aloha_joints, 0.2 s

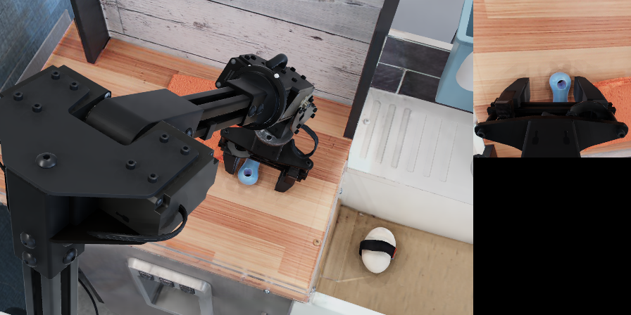R joints -14 20 22 12 49 -21, 305 -53 19, -2 12 -99, 2 99 12, 48. Camera 16 -131 608, 44 16 -88, 34 -94 0
[-0.242, 0.352, 0.386, 0.203, 0.858, -0.365, 0.97]

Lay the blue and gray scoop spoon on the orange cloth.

[-0.240, 0.355, 0.383, 0.206, 0.831, -0.369, 1.00]
